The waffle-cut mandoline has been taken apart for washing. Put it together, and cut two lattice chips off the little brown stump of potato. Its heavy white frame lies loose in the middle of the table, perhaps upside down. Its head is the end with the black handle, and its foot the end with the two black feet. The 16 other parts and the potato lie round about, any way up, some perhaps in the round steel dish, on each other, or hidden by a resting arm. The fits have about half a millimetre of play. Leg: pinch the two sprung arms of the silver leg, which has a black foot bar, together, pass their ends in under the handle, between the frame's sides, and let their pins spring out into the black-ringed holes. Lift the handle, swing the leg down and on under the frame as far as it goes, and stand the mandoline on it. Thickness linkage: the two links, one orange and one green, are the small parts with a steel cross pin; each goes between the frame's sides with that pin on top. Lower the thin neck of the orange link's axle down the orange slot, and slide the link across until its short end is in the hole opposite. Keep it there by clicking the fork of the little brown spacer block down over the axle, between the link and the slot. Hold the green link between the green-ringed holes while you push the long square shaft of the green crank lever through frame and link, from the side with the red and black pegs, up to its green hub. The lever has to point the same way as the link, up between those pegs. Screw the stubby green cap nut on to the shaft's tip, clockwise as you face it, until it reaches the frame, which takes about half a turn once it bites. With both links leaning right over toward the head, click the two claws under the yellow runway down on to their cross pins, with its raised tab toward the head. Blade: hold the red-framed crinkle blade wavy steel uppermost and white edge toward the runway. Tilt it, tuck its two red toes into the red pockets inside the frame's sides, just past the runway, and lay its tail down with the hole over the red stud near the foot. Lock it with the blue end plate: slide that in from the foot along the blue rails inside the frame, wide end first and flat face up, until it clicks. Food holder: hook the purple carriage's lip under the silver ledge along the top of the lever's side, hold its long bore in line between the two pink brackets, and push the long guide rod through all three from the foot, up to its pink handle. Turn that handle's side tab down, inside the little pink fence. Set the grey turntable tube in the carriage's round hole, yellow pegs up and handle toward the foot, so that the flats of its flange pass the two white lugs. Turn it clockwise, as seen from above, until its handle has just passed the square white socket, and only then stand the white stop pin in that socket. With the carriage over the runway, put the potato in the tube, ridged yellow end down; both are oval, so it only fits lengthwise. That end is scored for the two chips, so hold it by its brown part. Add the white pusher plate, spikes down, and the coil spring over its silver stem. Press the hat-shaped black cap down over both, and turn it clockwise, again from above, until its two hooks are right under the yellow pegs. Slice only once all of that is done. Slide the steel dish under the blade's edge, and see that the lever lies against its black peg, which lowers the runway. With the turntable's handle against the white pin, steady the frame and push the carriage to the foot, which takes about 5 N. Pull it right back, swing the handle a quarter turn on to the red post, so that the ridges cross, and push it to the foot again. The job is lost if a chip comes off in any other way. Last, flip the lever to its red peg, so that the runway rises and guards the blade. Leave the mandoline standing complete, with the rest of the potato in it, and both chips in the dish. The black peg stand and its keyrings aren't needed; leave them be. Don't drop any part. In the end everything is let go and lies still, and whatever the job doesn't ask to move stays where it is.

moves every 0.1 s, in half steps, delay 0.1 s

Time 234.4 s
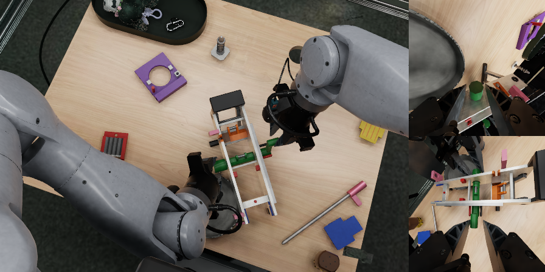C573 R536710310474594476472516595024e579602270 L509721300533572560475445580036e432631294

R494508510496500499500
R496508509
R492508512498500498500
R494506510496500499500
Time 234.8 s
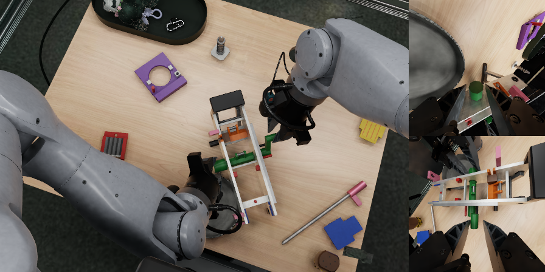C573 R536711312475593474472519594024e575605272 L509721300533572560475445580036e432631294

R494506510
R494508508498500498500
R495506503
R497504503
